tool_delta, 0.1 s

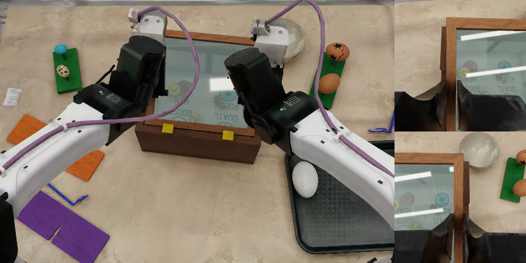R 119 694 407, 11 56 82, 99 -2 -12, 15. L -91 694 436, 11 55 83, 99 0 -13, 15. Camera 855, 0 92 40, 100 0 0

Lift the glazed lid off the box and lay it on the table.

R502497501500501502485 L501502501500500499485
